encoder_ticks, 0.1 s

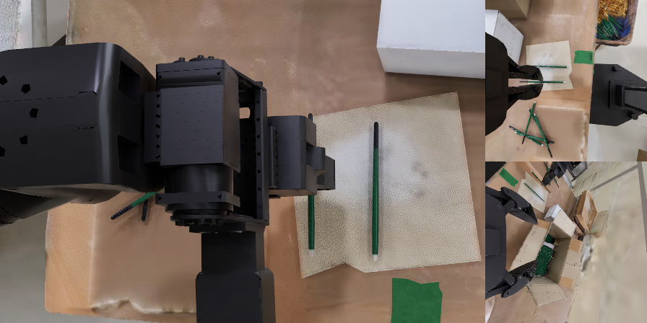R joints 4 -8 -47 -129 33 48 93, 372 -446 242, 74 30 -60, 38 -93 -1, 92. L joints -54 13 -80 -82 -40 -19 -81, 352 -69 55, -3 -5 -100, -4 100 -5, 6. Camera 297 -207 698, 11 30 -95, 3 -95 -30
2094,1960,1517,575,2419,2594,3112,92,1432,2197,1137,1119,1593,1834,1121,6

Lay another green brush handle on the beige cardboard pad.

2094,1960,1517,575,2419,2594,3112,92,1430,2143,1116,1168,1570,1833,1141,0
